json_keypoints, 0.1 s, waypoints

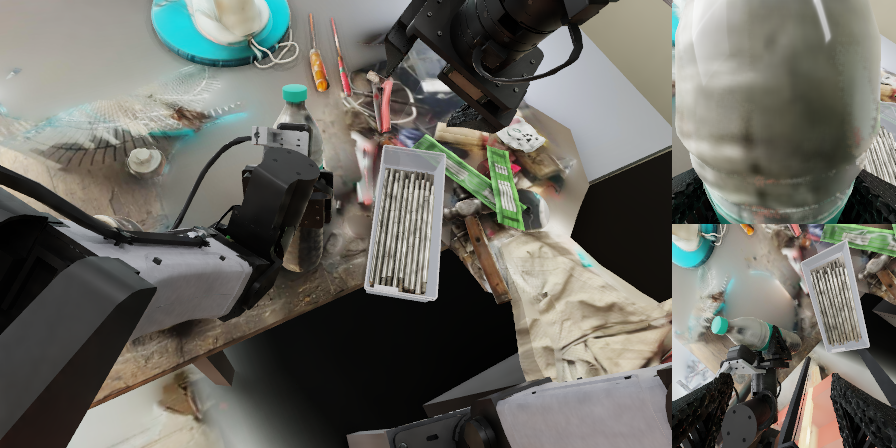R 324 -190 379, 32 11 -94, -65 -70 -30, 76. L 386 -88 162, 76 -40 -51, -36 -91 18, 68. Camera 62 2 680, 41 -21 -89, -23 -96 12
{"right": {"points": [286.2, -202.8, 492.6, 354.9, -156.4, 393.6, 293.1, -223.6, 365.3]}, "left": {"points": [294.7, -40.1, 223.4, 369.8, -128.7, 169.9, 401.9, -47.8, 154.1]}}

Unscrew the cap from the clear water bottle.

{"right": {"points": [305.4, -183.9, 487.9, 379.0, -146.9, 388.4, 301.3, -193.5, 359.2]}, "left": {"points": [281.6, -49.2, 231.0, 375.4, -123.2, 205.1, 396.2, -80.4, 201.7]}}
